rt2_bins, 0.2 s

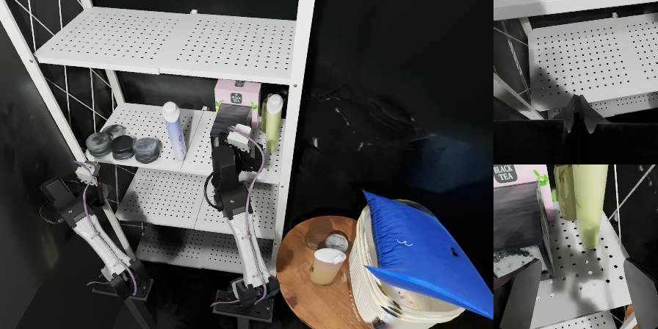R 284 -200 520, 97 -24 1, -24 -97 -1, 80. L 192 270 341, 95 -15 -28, -15 -99 0, 0. Camera -445 -310 1234, 67 11 -73, 16 -99 0

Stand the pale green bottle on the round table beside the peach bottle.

0 143 115 131 130 128 129 21 128 128 128 128 128 128 255
